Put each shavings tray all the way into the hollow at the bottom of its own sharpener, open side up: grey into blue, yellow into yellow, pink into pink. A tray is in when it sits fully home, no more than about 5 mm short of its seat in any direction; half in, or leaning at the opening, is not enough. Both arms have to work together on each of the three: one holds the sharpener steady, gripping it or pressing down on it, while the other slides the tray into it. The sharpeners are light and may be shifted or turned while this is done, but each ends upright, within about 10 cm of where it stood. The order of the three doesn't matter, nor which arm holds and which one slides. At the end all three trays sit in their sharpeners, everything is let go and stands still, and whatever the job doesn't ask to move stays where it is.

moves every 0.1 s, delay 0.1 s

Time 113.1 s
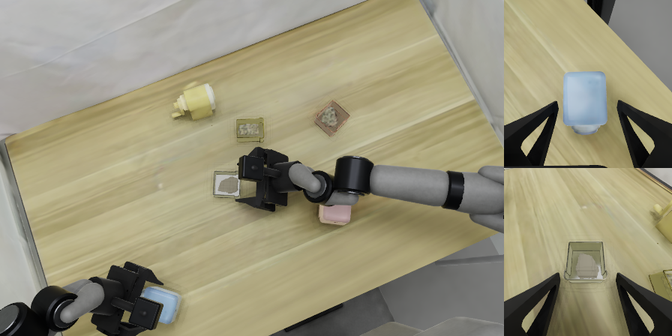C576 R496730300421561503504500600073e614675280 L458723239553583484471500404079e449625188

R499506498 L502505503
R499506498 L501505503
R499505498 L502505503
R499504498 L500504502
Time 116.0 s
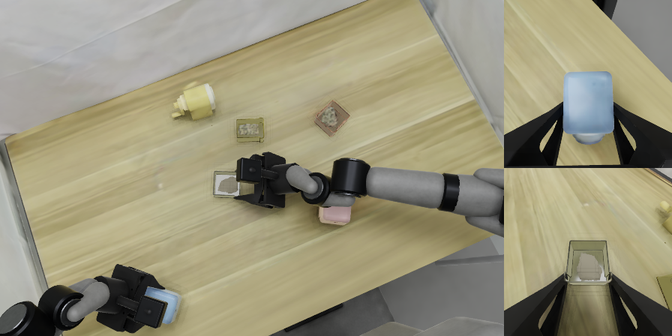C576 R495732299421561502503500600052e613676279 L459726240553584485472501404054e449628187

R501501501500500500489 L500500501500500500489
R501501501500500500494 L500500500500500500494
R501500501500501500494 L499500500500500500494
R497492492500501500494 L498490503500496500494
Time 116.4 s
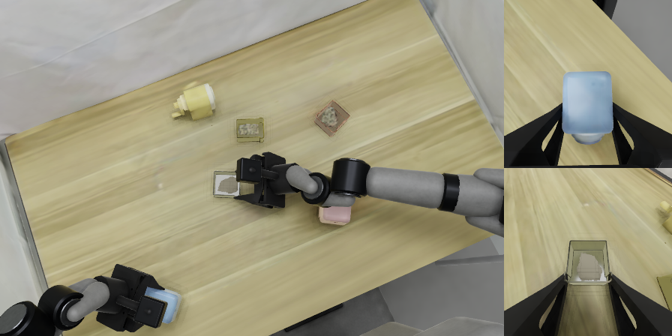C576 R495732299421561502503500600052e613676279 L459726240553584485472501404052e449627188

R494484483500501500505 L497479506500493500505
R490485473 L495480509500490500500
R488492469 L494485513500489500500
R487497465 L496491510500488499500
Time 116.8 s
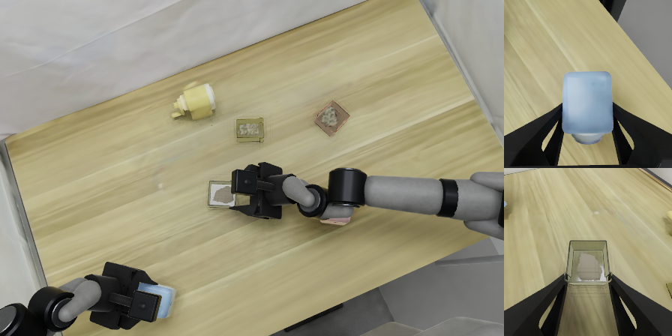C576 R492729292421561503503500600052e612677278 L456721243553584491481501402053e449622188

R491496478 L499495505500492499500
R491495482 L498496507500492500500
R490497478 L498496510500490499500
R486497466 L497496511500488498500
